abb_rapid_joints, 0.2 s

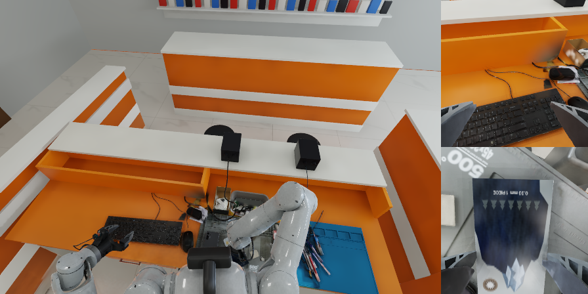R joints -155 65 123 -135 -21 -6 40, 216 -104 39, 0 0 -100, -38 93 0, 74. L joints 140 -61 -166 -128 -29 45 -69, 255 408 252, 75 -31 -58, -38 -93 1, 79. Camera -102 -41 1229, 65 0 -76, -2 -100 -2
T_ROB_R: MoveAbsJ [-154.5,65.4,123.0,-134.9,-20.7,-5.5,40.0], vmax, fine, tool0;
T_ROB_R: g_MoveTo 73.8;
T_ROB_L: MoveAbsJ [139.8,-61.0,-166.5,-128.1,-29.4,45.0,-69.0], vmax, fine, tool0;
T_ROB_L: g_MoveTo 78.8;

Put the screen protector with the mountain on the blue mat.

T_ROB_R: MoveAbsJ [-148.3,58.9,119.4,-138.4,-21.6,-9.4,38.2], vmax, fine, tool0;
T_ROB_R: g_MoveTo 62.7;
